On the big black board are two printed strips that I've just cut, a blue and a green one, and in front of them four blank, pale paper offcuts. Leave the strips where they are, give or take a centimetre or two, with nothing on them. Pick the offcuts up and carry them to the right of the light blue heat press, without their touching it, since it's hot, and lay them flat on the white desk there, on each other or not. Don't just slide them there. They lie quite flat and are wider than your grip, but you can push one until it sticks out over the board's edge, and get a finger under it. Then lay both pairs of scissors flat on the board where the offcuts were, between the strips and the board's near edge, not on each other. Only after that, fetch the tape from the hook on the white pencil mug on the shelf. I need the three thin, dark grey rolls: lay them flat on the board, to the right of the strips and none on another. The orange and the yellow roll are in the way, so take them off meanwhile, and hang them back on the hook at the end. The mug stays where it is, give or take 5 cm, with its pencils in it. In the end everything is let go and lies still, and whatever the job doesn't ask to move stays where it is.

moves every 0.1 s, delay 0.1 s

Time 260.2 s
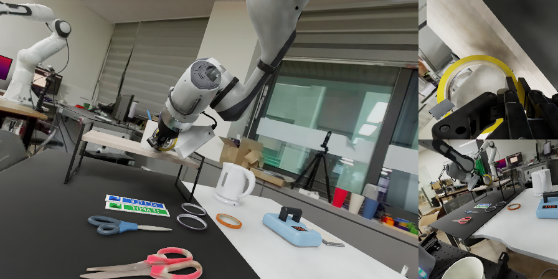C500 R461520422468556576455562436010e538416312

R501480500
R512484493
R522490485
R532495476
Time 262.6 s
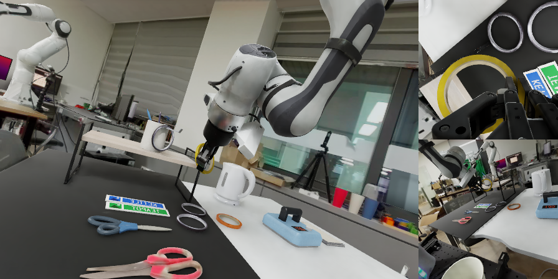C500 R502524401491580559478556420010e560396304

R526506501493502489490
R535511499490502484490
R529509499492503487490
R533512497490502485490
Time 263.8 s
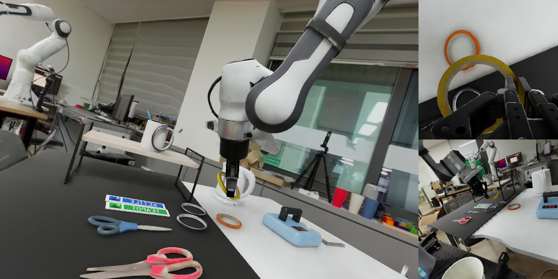C500 R529535395528590534500535406010e564396308

R527520505490503484490
R532524504489503481490
R524520505491503485490
R526522505490503484490
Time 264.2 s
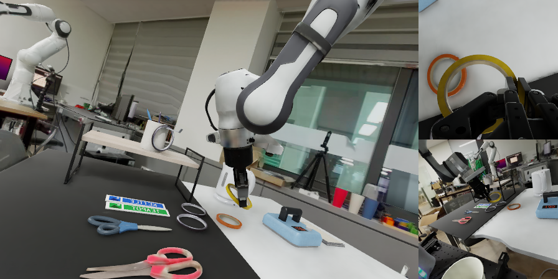C500 R538539393543587524506524403010e561398310

R530524504488503481490
R523520505491503485490
R526523504490503484490
R530525503489503481490
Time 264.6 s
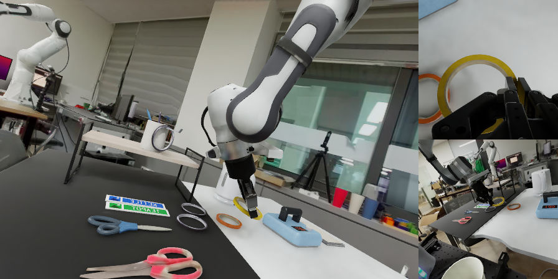C500 R547543392556581516510513401010e556403314

R527530502490504483490
R520535504493504486490
R511538506496504491490
R505536507498504494490
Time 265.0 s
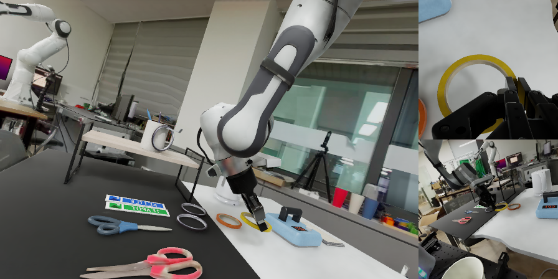C500 R555550390567573509511501401010e550409319

R501529508499504496490
R499525508500504498490
R498521508501504499490
R498520508502504499490
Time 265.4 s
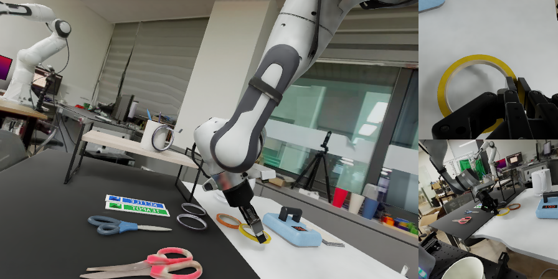C500 R557557390570571507511499401010e546415322

R498519508502504500490
R498519507502504500490
R498519507502504500490
R498519507502504500490
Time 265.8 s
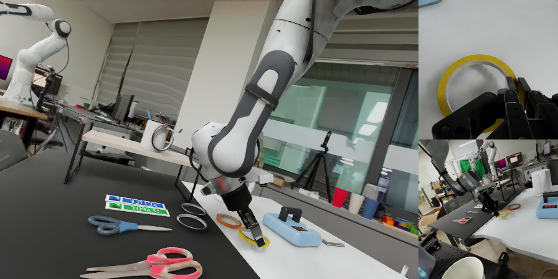C500 R557559390571570507512498401010e544417323

R498519507502504500490
R498516507503504501490
R498514507503505501490
R499512507503505501490
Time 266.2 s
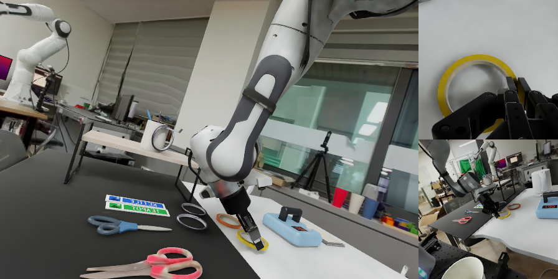C500 R557562390571570507512497401010e543419324

R499511507503505501490
R499510507503505500523
R498510506503504500523
R499509506503504500523
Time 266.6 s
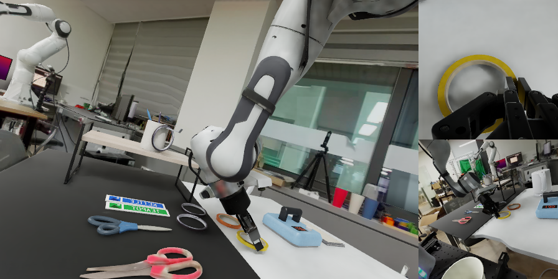C500 R556562391571571506510498401015e543419325

R500507505502503500514
R501504503501501500506
R501501503
R501499501
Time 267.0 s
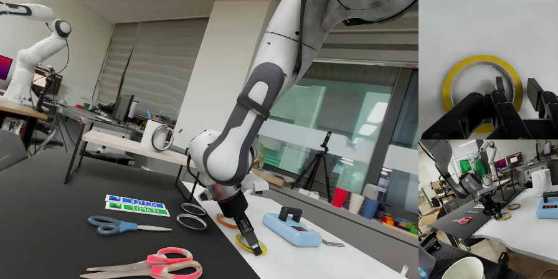C500 R556565392571571505508499400034e542422326

R500497500
R500497499
R500497499
R500498499
R500498499
R500498498
R500498498
R500498498
R500498499
R501498499
R501498499
R501498498
R501498498
